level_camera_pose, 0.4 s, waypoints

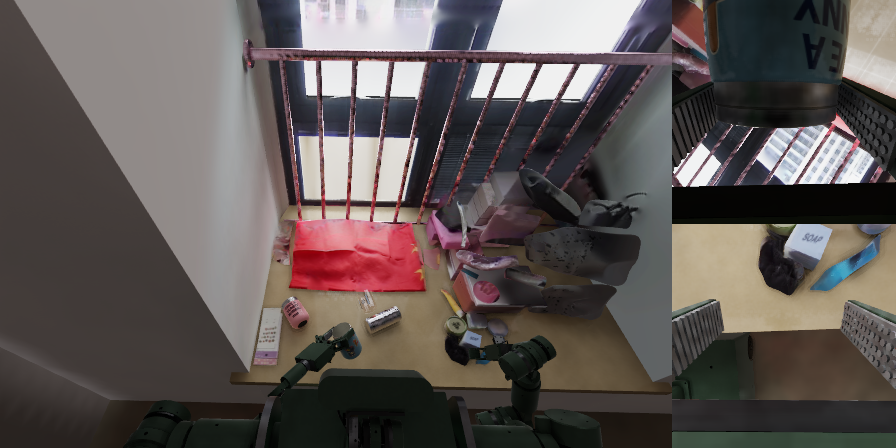R 504 1076 376, 2 96 28, 100 0 -6, 85. L 33 1135 491, 59 40 71, -76 58 30, 79. Camera 1304, 0 74 67, 100 0 0
R626769344502596528600500494085 L508784373559540571424558530079

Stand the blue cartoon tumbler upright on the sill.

L506791369562531573421523557038
